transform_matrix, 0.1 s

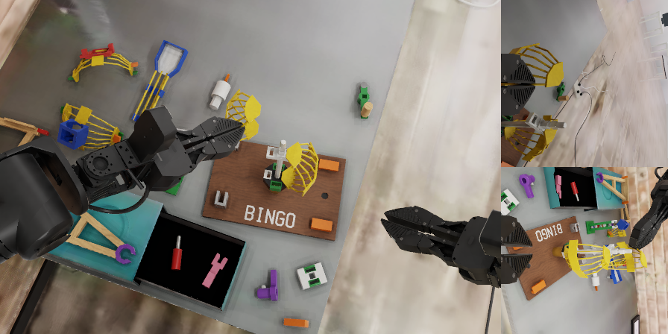R 351 -190 180, 44 69 -58, 84 -54 0, 9. L 492 65 228, 50 -71 -49, -85 -50 -15, 3. Camera 154 42 1013, 33 0 -94, -1 -100 0
right matrix: 0.313 0.843 0.438 0.351 0.484 -0.539 0.689 -0.190 0.817 -0.004 -0.577 0.180; gripper: 0.009
left matrix: 0.142 -0.854 0.501 0.492 -0.493 -0.499 -0.712 0.065 0.858 -0.146 -0.492 0.228; gripper: 0.003

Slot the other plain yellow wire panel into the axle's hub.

right matrix: 0.313 0.842 0.440 0.350 0.484 -0.540 0.689 -0.189 0.817 -0.002 -0.577 0.180
left matrix: 0.237 -0.873 0.425 0.451 -0.484 -0.486 -0.728 0.045 0.842 -0.033 -0.538 0.209; gripper: 0.000
